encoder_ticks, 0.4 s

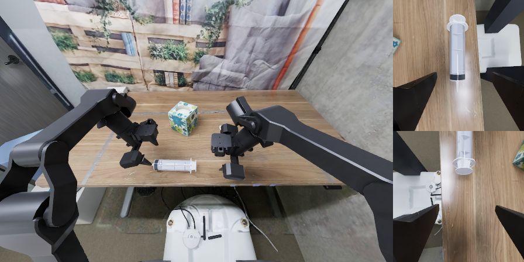R joints 21 103 87 -58 -16 -65, 356 -66 128, 16 35 -92, 99 -7 15, 86. L joints 2 117 108 -85 23 95, 377 192 131, -6 -40 -91, -100 6 3, 86. Camera 95 21 554, 68 1 -73, -1 -100 -1
2287,3220,3040,1392,1870,1311,86,2066,3383,3275,1084,2315,3131,86

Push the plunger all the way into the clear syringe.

2284,3216,3042,1385,1870,1309,86,2073,3383,3286,1067,2314,3148,86
